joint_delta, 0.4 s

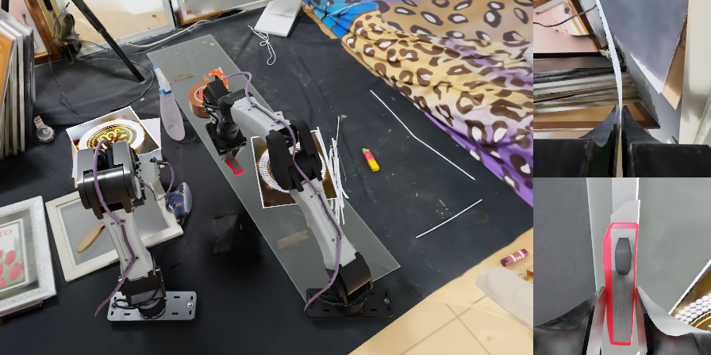R joints 34 143 127 -53 0 5, 447 68 41, 30 20 -93, 48 -88 -3, 29. L joints 16 103 32 44 -13 102, 393 412 77, 78 45 -44, -52 7 -85, 2. Camera -415 -24 1040, 61 -1 -79, -2 -100 0

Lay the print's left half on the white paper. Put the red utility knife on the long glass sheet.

R505501518497521504486 L501500517515509487498
